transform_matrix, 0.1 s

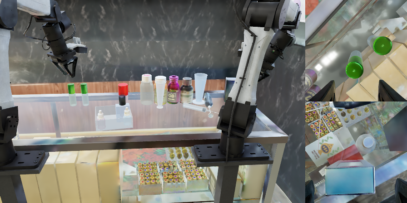R 281 -478 135, 19 38 -90, 89 -47 -1, 81. L 384 215 144, 21 -16 -97, -69 -73 -3, 46. Camera -561 -50 409, 92 -6 -39, -7 -100 0
right matrix: 0.424 0.885 0.192 0.281 0.799 -0.465 0.382 -0.478 0.428 -0.008 -0.904 0.135; gripper: 0.081
left matrix: 0.696 -0.687 0.208 0.384 -0.669 -0.726 -0.160 0.215 0.261 -0.027 -0.965 0.144; gripper: 0.046

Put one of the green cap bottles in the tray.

right matrix: 0.424 0.885 0.192 0.280 0.798 -0.465 0.383 -0.477 0.428 -0.008 -0.904 0.135; gripper: 0.082
left matrix: 0.679 -0.711 0.186 0.385 -0.683 -0.704 -0.196 0.212 0.270 0.006 -0.963 0.131; gripper: 0.045
